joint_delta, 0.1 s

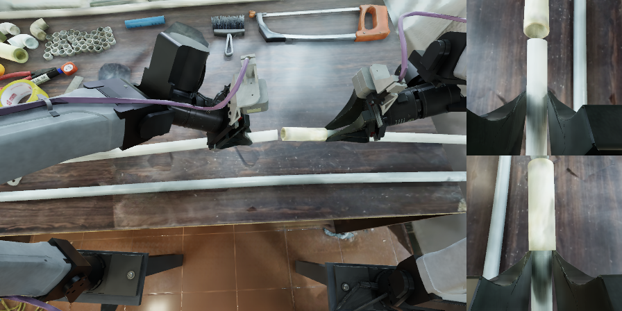R joints -5 109 72 -75 -63 -114, 294 -186 91, -10 90 -42, 99 11 -1, 21. L joints -36 94 57 -7 39 30, 274 -14 108, 8 -84 -54, -99 -11 2, 21. Camera 59 -8 540, 37 5 -93, 5 -100 -3

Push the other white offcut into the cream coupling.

R500500500500500500479 L498495500503501498479
